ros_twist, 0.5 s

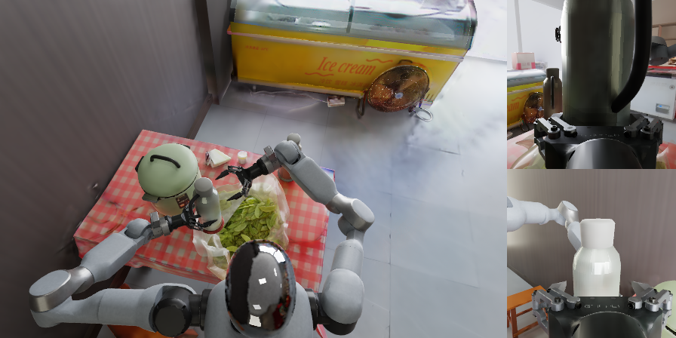R 428 135 413, -46 87 -17, 88 47 1, 101. L 405 176 290, 37 -92 -9, -93 -37 0, 94. Camera -130 13 1384, 56 0 -83, 0 -100 0

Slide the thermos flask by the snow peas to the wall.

right_twist: {linear: {x: 0.058, y: -0.105, z: -0.010}, angular: {x: 0.00, y: 0.00, z: -0.19}}
right_gripper: {position: 0.102}
left_twist: {linear: {x: -0.036, y: 0.141, z: 0.000}, angular: {x: -0.01, y: 0.00, z: 0.42}}
left_gripper: {position: 0.053}
